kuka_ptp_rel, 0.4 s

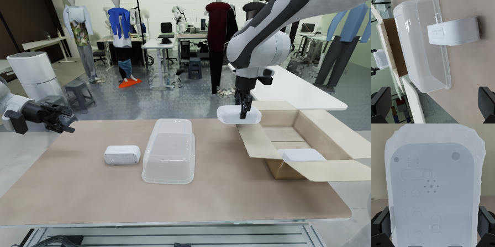R joints 8 6 5 -128 1 131 59, 513 -286 192, -4 1 -100, -100 4 4, 77. L joints 1 25 24 -121 -63 89 -152, 492 397 170, -2 -91 -40, 21 39 -90, 85. Camera -102 -39 556, 83 -3 -56, -4 -100 -1

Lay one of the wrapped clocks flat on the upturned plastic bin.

R: PTP_REL {A1 6.42, A2 2.26, A3 5.40, A4 2.14, A5 -0.74, A6 0.28, A7 12.64}
R: GRIP(36.8)
L: GRIP(84.7)
